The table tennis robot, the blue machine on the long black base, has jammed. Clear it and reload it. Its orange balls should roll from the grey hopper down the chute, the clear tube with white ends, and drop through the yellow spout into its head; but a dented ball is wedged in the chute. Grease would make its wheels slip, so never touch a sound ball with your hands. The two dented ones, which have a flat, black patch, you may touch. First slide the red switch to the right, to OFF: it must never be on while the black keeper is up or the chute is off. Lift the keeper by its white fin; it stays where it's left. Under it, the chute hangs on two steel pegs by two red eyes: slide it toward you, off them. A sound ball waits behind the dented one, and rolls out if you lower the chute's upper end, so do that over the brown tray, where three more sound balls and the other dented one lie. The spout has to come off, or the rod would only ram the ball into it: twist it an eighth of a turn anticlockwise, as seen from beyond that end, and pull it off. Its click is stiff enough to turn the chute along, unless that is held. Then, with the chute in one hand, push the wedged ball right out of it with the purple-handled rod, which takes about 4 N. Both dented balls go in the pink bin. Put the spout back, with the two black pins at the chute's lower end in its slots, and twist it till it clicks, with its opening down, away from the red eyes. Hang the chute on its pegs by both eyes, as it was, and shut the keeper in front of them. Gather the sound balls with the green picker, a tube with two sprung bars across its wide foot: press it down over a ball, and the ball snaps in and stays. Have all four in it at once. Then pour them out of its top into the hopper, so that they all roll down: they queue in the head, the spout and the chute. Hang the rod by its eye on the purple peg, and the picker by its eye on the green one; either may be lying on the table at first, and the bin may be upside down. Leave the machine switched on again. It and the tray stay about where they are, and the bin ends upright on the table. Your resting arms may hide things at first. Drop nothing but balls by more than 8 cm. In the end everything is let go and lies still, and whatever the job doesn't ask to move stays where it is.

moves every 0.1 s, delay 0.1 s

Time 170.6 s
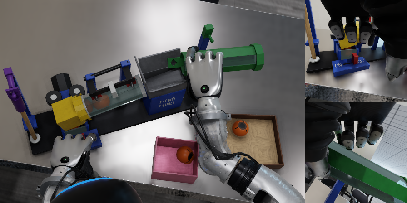C562 R540666363491572569506569428046e570665289 L485698319541591511493492599064e446687261

R506496499502500525490
R507498499502501525490
R506498499502501525490
R505499500502501525490
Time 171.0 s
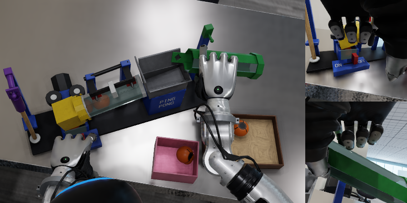C562 R543666363472564571483570430046e569670286 L485698319541591511493492599064e446687261

R505500499502501524490
R505501499502501524490
R505503499501502524490
R504503499501502524490
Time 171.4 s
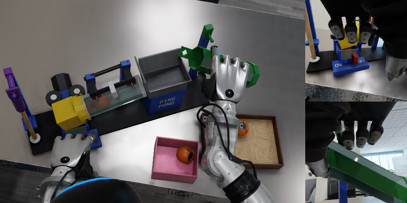C562 R546666363458552574461563433046e566676283 L485698319541591511493492599064e446687261

R504504499501503524490
R503504498501503524490
R502503498502503524490
R502502499502503523490
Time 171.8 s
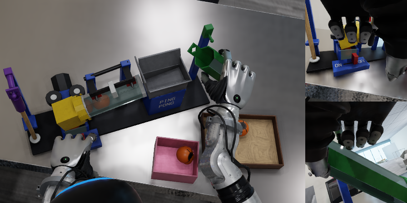C562 R549668362450538578440550437046e561681281 L485698319541591511493492599064e446687261

R501502499502503523490
R501503499501504523490
R500505498500504524490
R500504498500504524490
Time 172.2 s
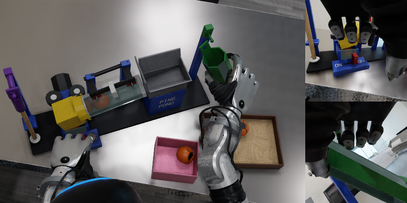C562 R552670362448522583424532444046e555685281 L485698319541591511493492599064e446687261

R500504499500505523490
R499504499500505523490
R497506500500505523490
R497508500500505522490
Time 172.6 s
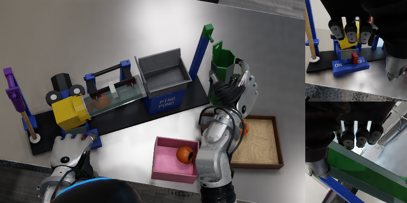C562 R555672361453508588412509452046e548687282 L485698319541591511493492599064e446687261

R493508503500502514490
R491507505501499507490
R487507507501496502490
R484505507501495501490
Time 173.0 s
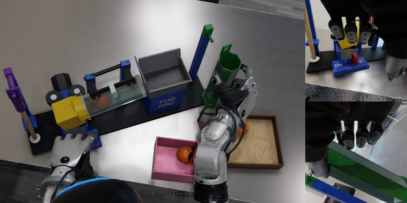C562 R556676362458504591409498458046e544688283 L485698319541591511493492599064e446687261

R484504508501495501490
R483504508501495501490
R483503506501495501490
R484501504502495501490
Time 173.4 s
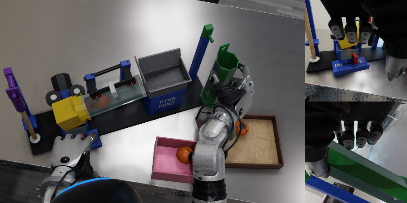C562 R556678364458504591409498458046e543688283 L485698319541591511493492599064e446687261

R485499502502495501490
R485498502502495501490
R486498502501495501490
R486498502501495501490
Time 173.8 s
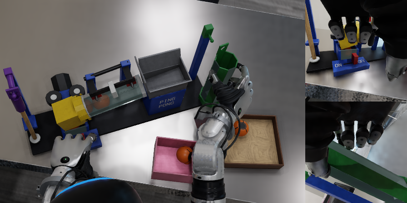C562 R556678364458503591409498458046e543688283 L485698319541591511493492599064e446687261

R486498502501495501490
R485498502501495501490
R485498502501495501490
R487498501501496501490
R489498501501496501490
R489498501501496501490
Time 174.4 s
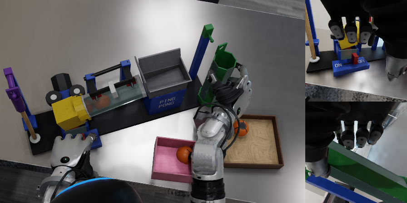C562 R554678364457503590410497457046e543688283 L485698319541591511493492599064e446687261

R489498501501496501490
R489498501501497500490
R489498501501497500490
R490498501501497500490
R490498501501497500490
R490498501501497500490
R490498501501497500490
R490498501501497500490
R490498501501497500490
R492498501501497500490
R495498500
R497498500
